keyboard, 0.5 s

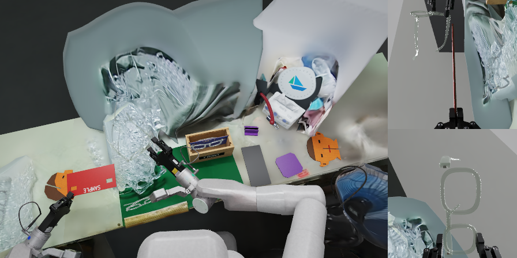R -146 868 362, -72 -20 67, 46 -86 24, 46. L -428 938 207, 54 -11 83, 6 99 10, 3. Camera 1133, -1 90 44, 100 1 0

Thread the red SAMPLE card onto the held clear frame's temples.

R> x45 L> f3 w4 i1 q1 j2 x3
